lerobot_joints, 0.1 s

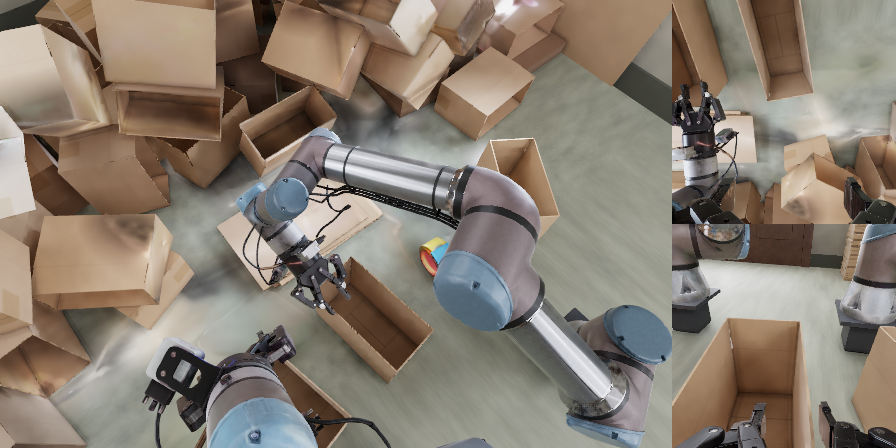R joints 113 -38 56 -51 -77 7, 432 107 187, -83 -10 -54, -14 99 4, 46. L joints 71 -127 112 -104 -81 -15, 377 334 526, 50 -1 -86, 2 100 0, 88. Camera 207 290 1127, 36 -29 -89, -62 -78 0
{"right_j1.pos": 112.6, "right_j2.pos": -38.3, "right_j3.pos": 56.1, "right_j4.pos": -51.1, "right_j5.pos": -76.9, "right_j6.pos": 6.8, "right_grip.pos": 52, "left_j1.pos": 70.9, "left_j2.pos": -126.8, "left_j3.pos": 112.1, "left_j4.pos": -103.6, "left_j5.pos": -80.8, "left_j6.pos": -15.2, "left_grip.pos": 100}

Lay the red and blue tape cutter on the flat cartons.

{"right_j1.pos": 106.0, "right_j2.pos": -56.3, "right_j3.pos": 80.2, "right_j4.pos": -71.3, "right_j5.pos": -82.1, "right_j6.pos": 8.9, "right_grip.pos": 78, "left_j1.pos": 70.9, "left_j2.pos": -126.8, "left_j3.pos": 112.1, "left_j4.pos": -103.6, "left_j5.pos": -80.8, "left_j6.pos": -15.2, "left_grip.pos": 100}
